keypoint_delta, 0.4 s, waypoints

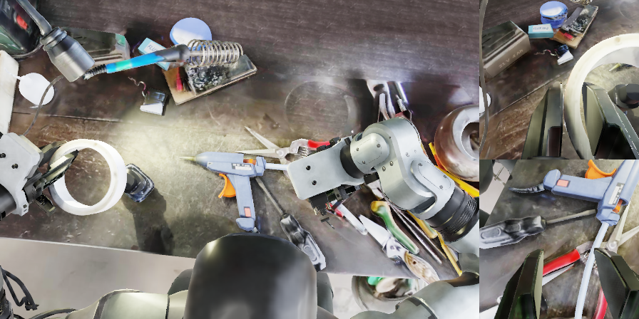R 102 774 94, -46 87 -18, -33 2 94, 39. L -241 725 133, 56 55 63, 75 -1 -66, 15. Camera 885, 0 99 17, 100 0 0

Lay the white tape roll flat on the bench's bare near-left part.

R501498499501502501499500510 L452547478448529516466528490
